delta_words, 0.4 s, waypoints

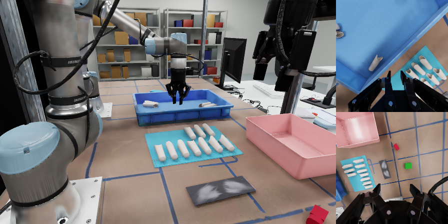R 204 98 384, -7 100 0, 1 0 -100, 87. L 51 323 931, 0 99 -10, 85 -5 -52, 32. Camera 448, 0 37 93, 100 -1 0

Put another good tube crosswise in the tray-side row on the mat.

R right 0 L left 61 down 11 away 79 tipnear 7 cw 33 tipright 11 close 1
